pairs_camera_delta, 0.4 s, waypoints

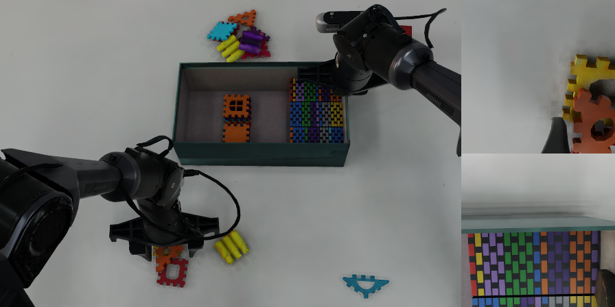R 195 -112 884, 9 17 98, 100 1 -10, 2. L -100 159 854, 0 59 81, 100 -6 5, 61. Camera 856, -8 -40 -91

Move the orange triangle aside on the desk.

R: position x=+0 y=+0 z=+0 rotation rx=-0.1 ry=+0.0 rz=+0.0 grip=-2 | L: position x=-2 y=+0 z=+3 rotation rx=+0.4 ry=+0.4 rz=-0.2 grip=-26
